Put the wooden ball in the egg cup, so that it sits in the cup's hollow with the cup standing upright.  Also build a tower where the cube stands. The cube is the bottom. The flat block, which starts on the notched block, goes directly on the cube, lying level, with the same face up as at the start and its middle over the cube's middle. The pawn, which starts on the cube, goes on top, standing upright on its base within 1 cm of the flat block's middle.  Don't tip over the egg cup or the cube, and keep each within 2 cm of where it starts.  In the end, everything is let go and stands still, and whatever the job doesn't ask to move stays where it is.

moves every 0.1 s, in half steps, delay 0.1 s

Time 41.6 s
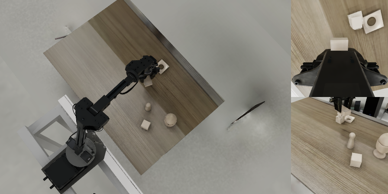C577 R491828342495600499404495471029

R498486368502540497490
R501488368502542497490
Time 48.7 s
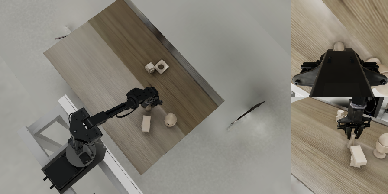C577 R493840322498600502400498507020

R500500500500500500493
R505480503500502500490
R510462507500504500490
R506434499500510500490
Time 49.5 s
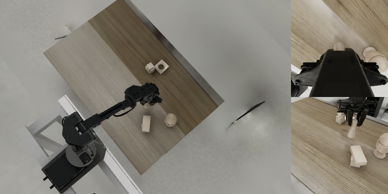C577 R492826321497600501401497515020

R497484436501516498490
R496504433500514500490
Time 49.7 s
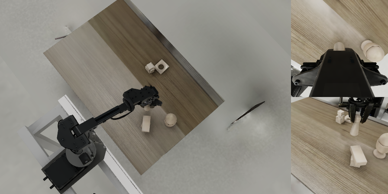C577 R492822316498600502402498520020

R498516434500512500490
R498518454501508498490
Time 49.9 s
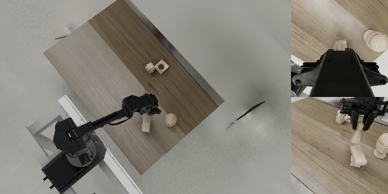C577 R490824310497600501403496524020

R501518474
R501508488
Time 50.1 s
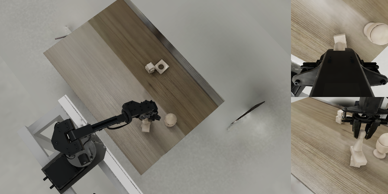C577 R490826306497600501404497526020

R500500493
R503496495
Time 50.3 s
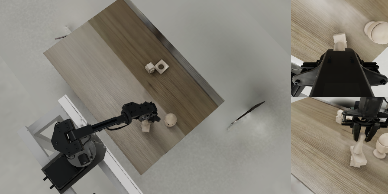C577 R490827306497600501404497526020

R503496495
R502496497
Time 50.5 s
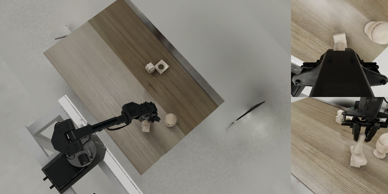C577 R490827306497600501404497526020

R502498497
hold
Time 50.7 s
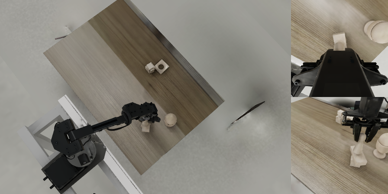C577 R490827305497600501404497527020

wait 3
R500504497
R502512497
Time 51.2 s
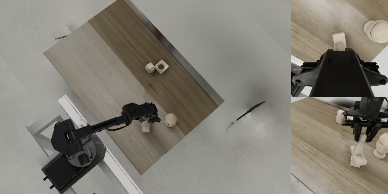C577 R491827305498600502404497527020

R501510498
R500514497
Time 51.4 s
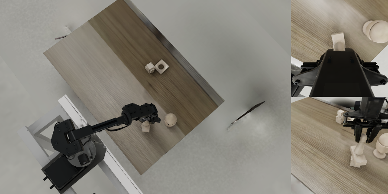C577 R491827305498600502404498527020

R500516497
R498512499
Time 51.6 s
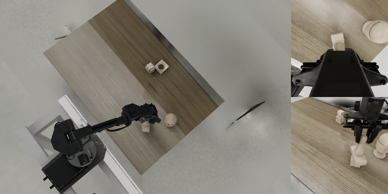C577 R491828305500600502404499527020

R497508498
R498506499
